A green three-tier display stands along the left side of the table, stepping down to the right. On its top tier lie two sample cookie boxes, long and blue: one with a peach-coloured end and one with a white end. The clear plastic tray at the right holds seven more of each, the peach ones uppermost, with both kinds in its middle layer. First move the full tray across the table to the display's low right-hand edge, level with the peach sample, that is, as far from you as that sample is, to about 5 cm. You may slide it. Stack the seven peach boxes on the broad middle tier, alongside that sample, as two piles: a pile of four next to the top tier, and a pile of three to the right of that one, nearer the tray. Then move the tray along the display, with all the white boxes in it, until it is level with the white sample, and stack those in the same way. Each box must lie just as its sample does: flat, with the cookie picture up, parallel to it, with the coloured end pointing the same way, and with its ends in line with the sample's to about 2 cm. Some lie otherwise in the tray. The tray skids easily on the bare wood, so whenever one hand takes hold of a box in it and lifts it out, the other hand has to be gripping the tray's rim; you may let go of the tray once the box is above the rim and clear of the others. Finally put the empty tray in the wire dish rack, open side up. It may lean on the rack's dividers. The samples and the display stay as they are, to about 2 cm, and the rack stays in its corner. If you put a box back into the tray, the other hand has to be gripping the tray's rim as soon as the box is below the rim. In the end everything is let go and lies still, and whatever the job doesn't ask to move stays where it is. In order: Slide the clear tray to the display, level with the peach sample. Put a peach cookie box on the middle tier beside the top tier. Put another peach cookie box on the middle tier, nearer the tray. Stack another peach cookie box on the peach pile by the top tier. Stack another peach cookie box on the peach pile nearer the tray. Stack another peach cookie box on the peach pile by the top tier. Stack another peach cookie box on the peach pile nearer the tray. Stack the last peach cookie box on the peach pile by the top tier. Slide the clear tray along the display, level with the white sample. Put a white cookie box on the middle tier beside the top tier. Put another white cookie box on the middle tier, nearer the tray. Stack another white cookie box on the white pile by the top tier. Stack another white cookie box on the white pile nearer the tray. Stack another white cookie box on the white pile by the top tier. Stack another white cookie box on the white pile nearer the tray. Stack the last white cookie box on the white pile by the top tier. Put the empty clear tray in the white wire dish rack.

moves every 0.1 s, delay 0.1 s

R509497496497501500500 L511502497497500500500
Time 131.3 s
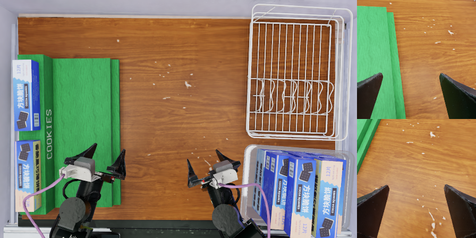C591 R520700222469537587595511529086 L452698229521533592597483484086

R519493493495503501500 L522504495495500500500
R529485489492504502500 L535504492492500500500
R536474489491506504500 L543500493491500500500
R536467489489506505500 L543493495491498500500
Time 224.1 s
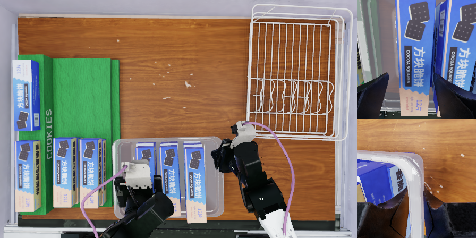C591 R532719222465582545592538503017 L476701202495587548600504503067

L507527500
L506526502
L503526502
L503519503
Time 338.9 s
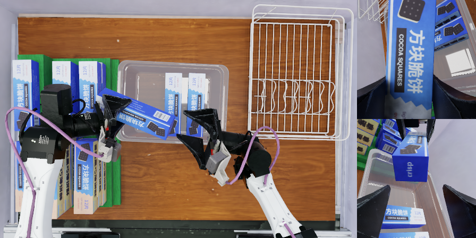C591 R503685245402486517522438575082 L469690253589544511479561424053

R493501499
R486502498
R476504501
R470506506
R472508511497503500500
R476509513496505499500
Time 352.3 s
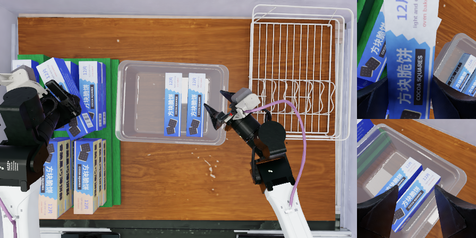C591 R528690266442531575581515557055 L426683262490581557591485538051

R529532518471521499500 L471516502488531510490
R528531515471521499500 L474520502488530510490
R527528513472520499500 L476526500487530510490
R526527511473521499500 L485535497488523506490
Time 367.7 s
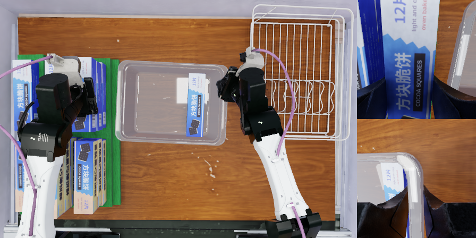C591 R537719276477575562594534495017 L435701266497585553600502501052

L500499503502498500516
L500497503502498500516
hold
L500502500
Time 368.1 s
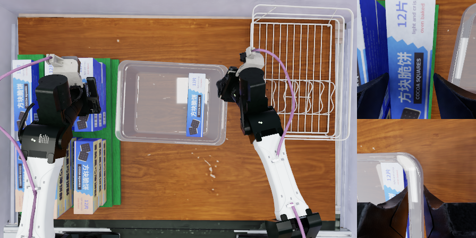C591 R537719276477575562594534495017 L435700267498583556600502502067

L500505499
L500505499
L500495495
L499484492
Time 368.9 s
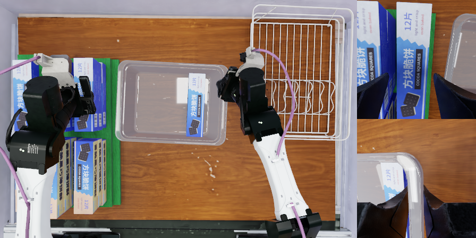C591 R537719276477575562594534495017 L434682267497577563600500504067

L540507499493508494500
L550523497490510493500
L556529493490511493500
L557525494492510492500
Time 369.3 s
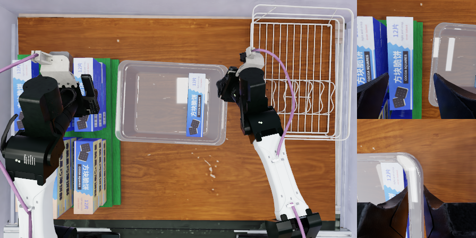C591 R537719276477575562594534495017 L444679267504578563600496498067

L554528496492507493500
L551535496490505494500
L548544498489503496500
L547551499487502497500
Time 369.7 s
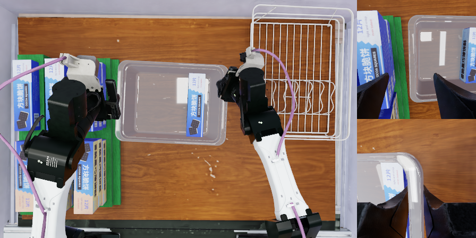C591 R537719276477575562594534495017 L458681265512579561599491492067

L546555499487501499508
L545554498488500500508
L544550497490499501506
L543546497492498501500
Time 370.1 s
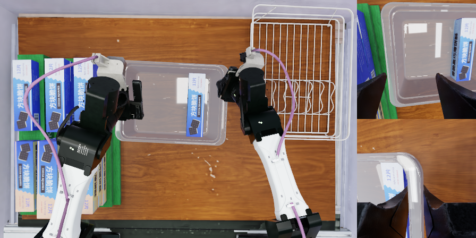C591 R537719276477575562594534495017 L471691264514583553599488492074

L542545496494497501500
L542547495495497502500
L542548494496497503500
L543544494499497503500
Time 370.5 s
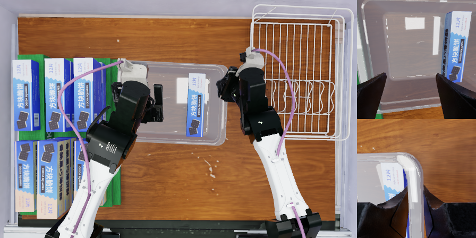C591 R537719276477575562594534495017 L482699261513585551599489493074

L544542495500497502500
L544543494501497502500
L543538494501497501500
L543539494502497501500
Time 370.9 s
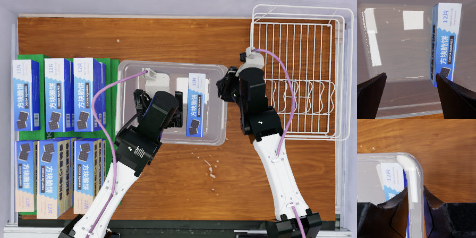C591 R537719276477575562594534495017 L495705257513583554599489494074

L543540494501497501500
L540543494500497502500
L530540496499498502500
L524539497498498503500
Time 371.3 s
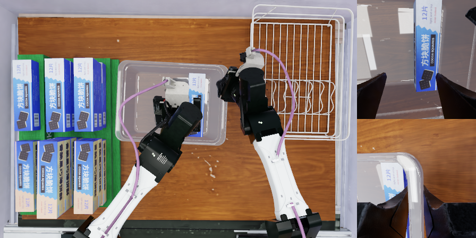C591 R537719276477575562594534495017 L507711255514582556599487494074

L520534498498498502500
L518533498498498503500
L518532497498499502500
L516527497
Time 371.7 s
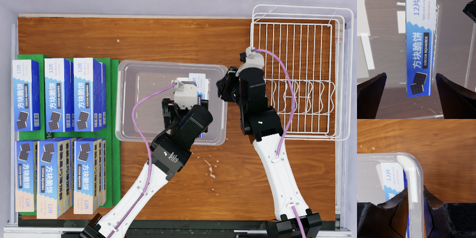C591 R537719276477575562594534495017 L511716254513582556599488496074

L512524498
L508525499
L505529498499500503500
L504533495498500504500
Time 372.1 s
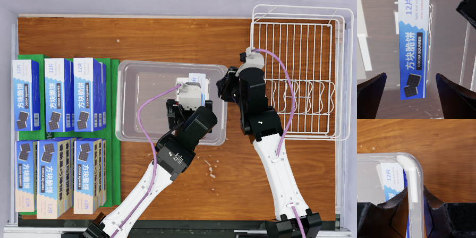C591 R537719276477575562594534495017 L514716254514581557599485496074

L503534494497501504500
L504527494498501504500
L505521496499501503500
L504519496499501503500
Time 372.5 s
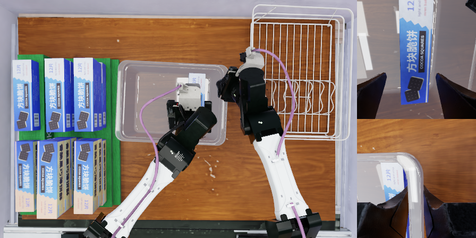C591 R537719276477575562594534495017 L513720254513581557599486496074

L504518495498501503500
L503517495498501503500
L503517495498501504500
L502516495498501503500
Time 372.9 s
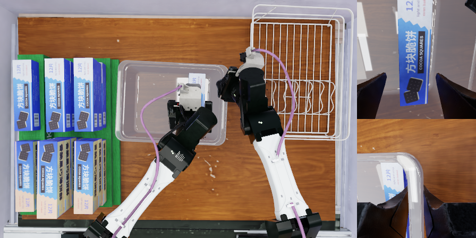C591 R537719276477575562594534495017 L514721253514581557599486496074

L501516496498500503500
L499515498498500503500
L498510500
L498504501
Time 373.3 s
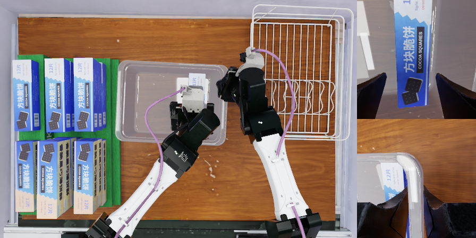C591 R537719276477575562594534495017 L515725252511582556599489495074

L499498501
L499495501
L499495501
L499495501
L499495501
L500495501
L500495500
L500496500
L499496501
L502501498
L505506495
L506515494
L507524493
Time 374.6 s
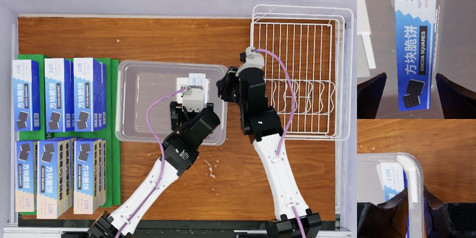C591 R537719276477575562594534495017 L514727252511583555599490496074

L508525493
L508522495
L507517497502500498500
L506514498
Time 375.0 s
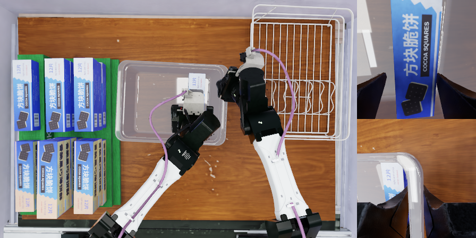C591 R537719276477575562594534495017 L515734250510583554599491495074

L505509499501500498460
L505504499502500498460
L505503499501500498460
L504505498500500498460
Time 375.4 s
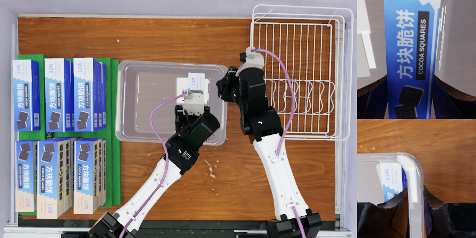C591 R537719277477575562594534495017 L515735250510583555599491495054

L504505498500500498460
L504504498500500498460
L504504498
L502494496
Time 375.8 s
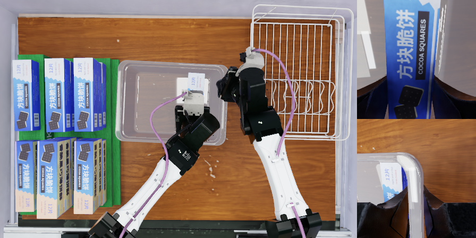C591 R537719277477575562594534495017 L515735250511582556599490495053

L500483495
L495471496
L491458497499500500490
L479451498
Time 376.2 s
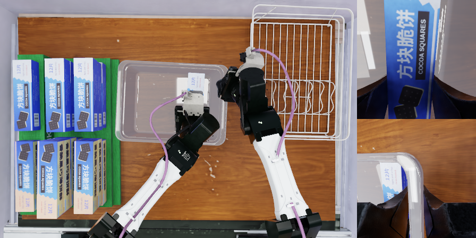C591 R537719277477575562594534495017 L515735249510583555599491496053

L469444501500500501490
L461440504
L454441504503501501490
L450447503503501502490
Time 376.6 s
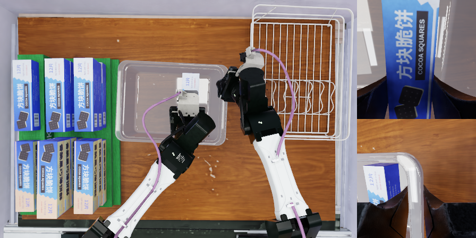C591 R537719277477575562594533495017 L508725249510583555599490497053

L451453501502502503490
L454456500502503503490
L456456500502503503490
L456455499503503503490
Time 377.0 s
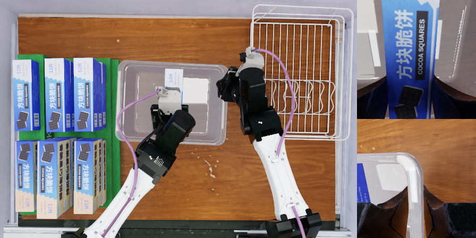C591 R537719277477575562594533495017 L496716250507583555600492498052

L456453499504502503490
L455453498504502503490
L455453498504502503490
L455454498504502503490
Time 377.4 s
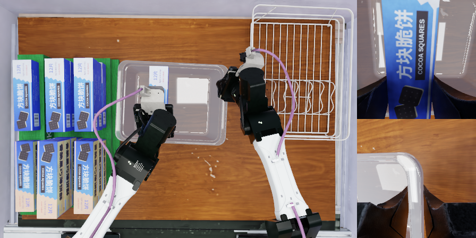C591 R537719277477575562594533495017 L485706251506581558600494498052

L454456497503502503490
L454458496503502503490
L454459496502502503490
L454459496503502503490
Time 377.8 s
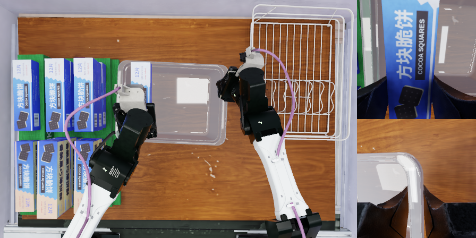C591 R537719277477575562594533495017 L473698252504580560600496500052

L454458497503503503490
L454455499503503502490
L454453500504503502490
L454452501505502502490
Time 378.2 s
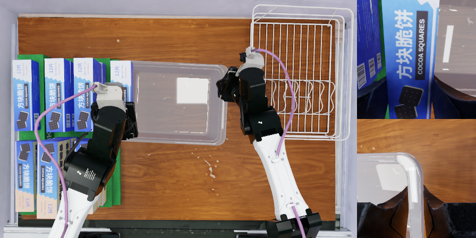C591 R537719277477575562594533495017 L460693253501581559600498501052

L454454499504502502490
L454456497503503502490
L453457497503503501490
L452462497502503502490
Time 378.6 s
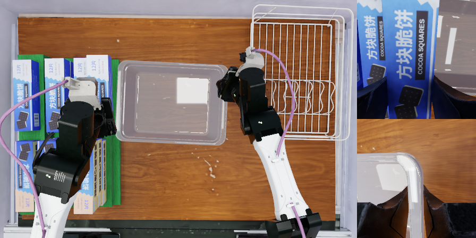C591 R537719277477575562594533495017 L447685255499580560600499503052

L453467496501503502490
L453472496500503502490
L454478496498504502490
L454487497496504501490
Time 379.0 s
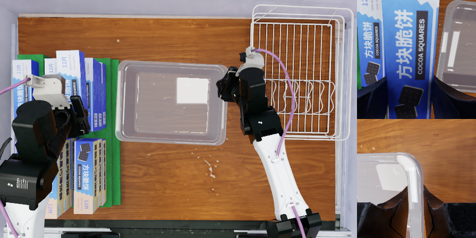C591 R537719277477575562594533495017 L432677255497579561600500505052

L457494499494504501490
L468499498494504501490
L476502499495505501490
L481502500496505501490
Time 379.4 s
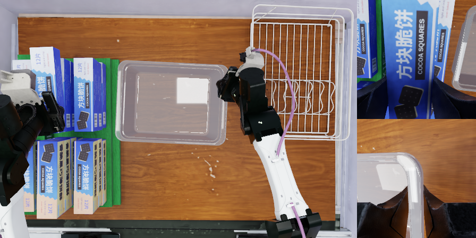C591 R537719277477575562594533495017 L420677256495582558600502507052

L482500502497505500490
L483499504498504500490
L485499502499503500490
L491502498499503500490
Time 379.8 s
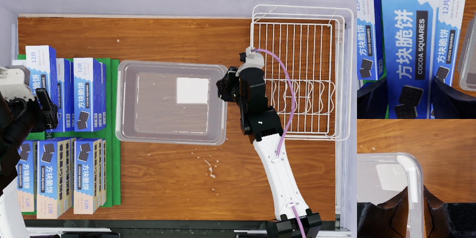C591 R537719277477575562594533495017 L416678258495583556600502505052

L496502496500504500490
L498504496500504499490
L498501496502503500490
L497491497505503500490
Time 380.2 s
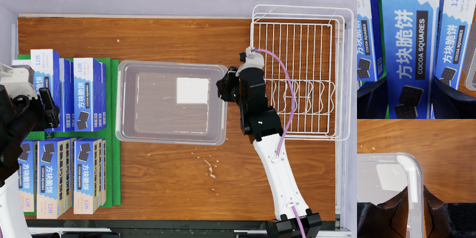C591 R537719277477575562594533495017 L416685257497587550600502504052

L496483499508502500490
L496477500509502500490
L496475500509502500490
L496476500508502500490
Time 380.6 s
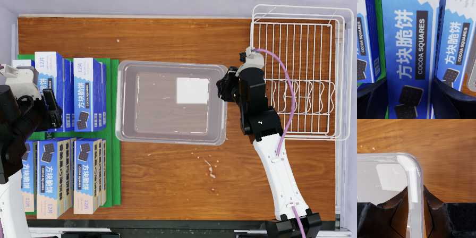C591 R537719277477575562594533495017 L416687257496586551600502504052

L496478499506502500490
L496479498506502500490
L496480498505502500490
L497482498505502501490
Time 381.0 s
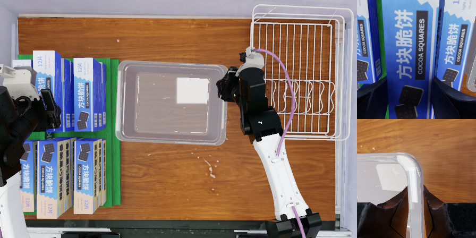C591 R537719277477575562594533495017 L415684256497585553600501503052

L499487499504501501490
L501494500
L501500502
L501505503
